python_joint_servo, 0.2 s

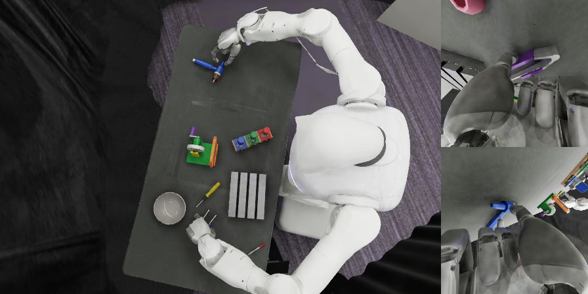R joints 67 -62 -4 50 -70 0 32, 485 -441 45, 12 49 -87, -96 29 3, 31, tips -51 -69 199, -50 -110 197, -28 -72 101, -7 -73 95, 13 -82 86. L joints 94 -58 -32 76 -109 -5 22, 457 306 14, 0 0 -100, 88 -48 0, 42, tips -51 65 197, -50 119 197, -26 75 101, -7 77 96, 12 80 85. Camera 393 244 1402, 3 -20 -98, -99 -14 0
right.servo_j([1.172, -1.080, -0.067, 0.873, -1.227, 0.005, 0.555])
right.gripper.move(0.031)
right.move_thumb(-0.051, -0.069, 0.199)
right.move_index(-0.050, -0.110, 0.197)
right.move_middle(-0.028, -0.072, 0.101)
right.move_ring(-0.007, -0.073, 0.095)
right.move_little(0.013, -0.082, 0.086)
left.servo_j([1.635, -1.018, -0.566, 1.323, -1.900, -0.090, 0.376])
left.gripper.move(0.042)
left.move_thumb(-0.051, 0.065, 0.197)
left.move_index(-0.050, 0.119, 0.197)
left.move_middle(-0.026, 0.075, 0.101)
left.move_ring(-0.007, 0.077, 0.096)
left.move_little(0.012, 0.080, 0.085)

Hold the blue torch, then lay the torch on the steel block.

right.servo_j([1.132, -1.017, -0.068, 0.792, -1.212, -0.025, 0.584])
right.gripper.move(0.029)
left.gripper.move(0.041)
